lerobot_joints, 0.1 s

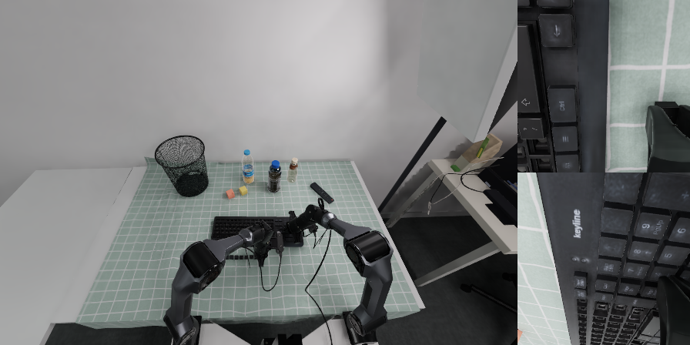R joints 19 107 -64 37 39 77, 343 -87 38, 12 41 -90, -98 -7 -17, 0. L joints -48 112 -74 1 56 43, 246 32 24, -2 2 -100, -100 3 2, 13. Camera -85 46 918, 67 -1 -74, -3 -100 0
{"right_j1.pos": 18.9, "right_j2.pos": 107.2, "right_j3.pos": -64.2, "right_j4.pos": 36.7, "right_j5.pos": 38.9, "right_j6.pos": 77.2, "right_grip.pos": 0, "left_j1.pos": -48.4, "left_j2.pos": 112.4, "left_j3.pos": -73.7, "left_j4.pos": 1.4, "left_j5.pos": 56.2, "left_j6.pos": 42.7, "left_grip.pos": 13}

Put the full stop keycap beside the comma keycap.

{"right_j1.pos": 18.5, "right_j2.pos": 109.1, "right_j3.pos": -61.9, "right_j4.pos": 35.3, "right_j5.pos": 38.5, "right_j6.pos": 77.0, "right_grip.pos": 0, "left_j1.pos": -48.8, "left_j2.pos": 112.7, "left_j3.pos": -73.9, "left_j4.pos": 1.3, "left_j5.pos": 56.6, "left_j6.pos": 42.5, "left_grip.pos": 0}
